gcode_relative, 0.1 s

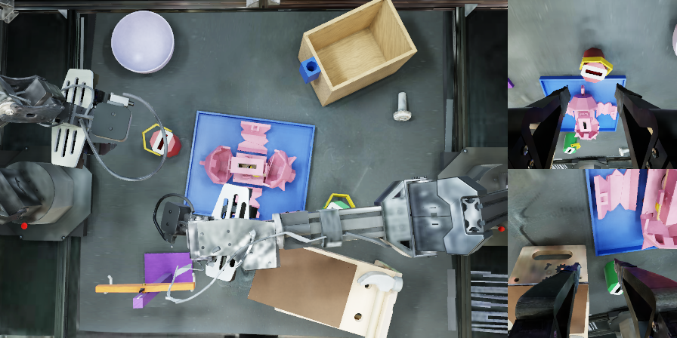R -60 22 142, -1 -22 -98, 98 -21 4, 33. L 113 264 182, -4 -26 -96, 99 -14 0, 46. Camera 0 -8 853, 7 3 -100, 1 -100 -3

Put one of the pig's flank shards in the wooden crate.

T1 G91 G1 X1.6 Y3.1 Z-10.4 A0.0 B0.3 C1.2 S33.7
T2 G91 G1 X0.0 Y0.0 Z0.0 A0.0 B0.0 C0.0 S45.4
